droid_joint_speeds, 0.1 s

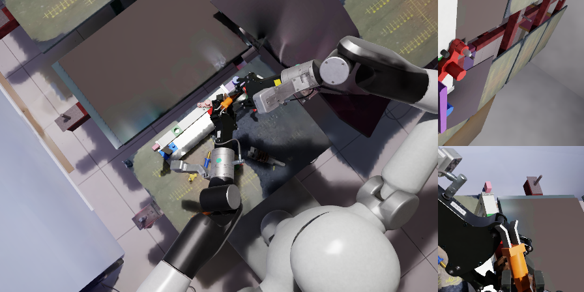R joints 139 58 -109 -99 74 36 47, 449 -90 413, 41 70 -59, 91 -25 33, 20. L joints -134 35 117 -120 101 -22 -21, 465 -65 353, 71 -63 -30, 57 28 77, 38. Camera 329 67 1302, 6 -5 -100, -63 -77 0

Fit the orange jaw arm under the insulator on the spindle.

[0.00, 0.00, 0.00, 0.00, 0.00, 0.00, 0.00, 0.73, -0.01, 0.02, 0.00, -0.01, 0.00, 0.00, 0.01, 1.00]
